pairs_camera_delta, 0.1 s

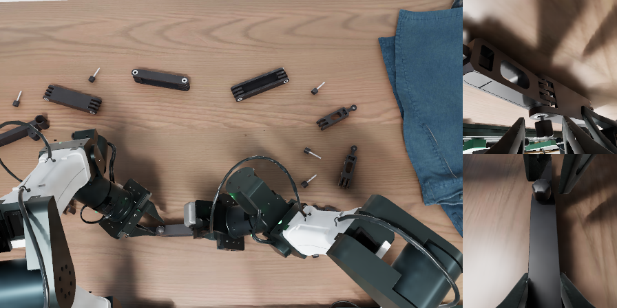R -66 148 881, -79 23 56, -4 -94 33, 19. L -150 139 865, 56 50 66, 55 -82 15, 27. Camera 907, -2 -34 -94

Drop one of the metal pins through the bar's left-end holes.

R: grip=-13 | L: position x=+1 y=-2 z=-2 rotation rx=+0.8 ry=+0.2 rz=-0.1 grip=+1
